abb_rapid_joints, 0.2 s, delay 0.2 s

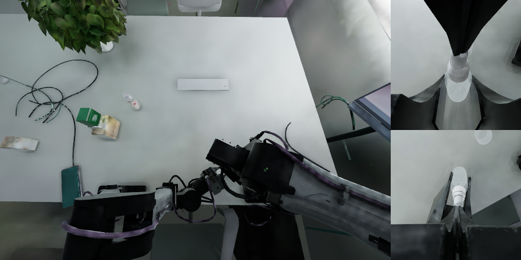R joints 62 76 60 -76 10 107, 97 -119 125, 14 -10 -99, -71 -70 -3, 0. L joints -88 117 30 78 -28 -5, 91 -116 46, 50 -86 -15, -86 -50 1, 31. Camera 90 -1 611, 31 0 -95, -1 -100 0
T_ROB_R: MoveAbsJ [61.7,76.1,60.3,-75.6,9.5,107.4], vmax, fine, tool0;
T_ROB_R: g_MoveTo 0.0;
T_ROB_L: MoveAbsJ [-88.1,117.4,30.0,77.7,-27.8,-5.1], vmax, fine, tool0;
T_ROB_L: g_MoveTo 30.7;

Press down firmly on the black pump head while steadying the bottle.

T_ROB_R: MoveAbsJ [61.1,78.1,59.5,-75.7,9.4,107.2], vmax, fine, tool0;
T_ROB_L: g_MoveTo 0.0;
